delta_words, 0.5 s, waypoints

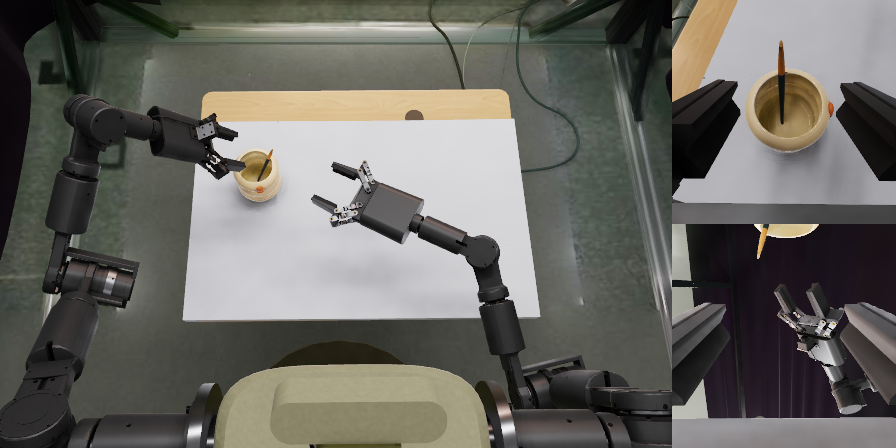R -14 1081 448, -86 17 48, -48 1 -88, 69. L -202 1103 528, 62 77 16, 26 0 -97, 61. Camera 1290, 1 95 32, 100 -1 0

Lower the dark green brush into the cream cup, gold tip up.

R right 1 tipnear 1 open 1 L left 6 up 10 near 2 tipaway 0 open 1
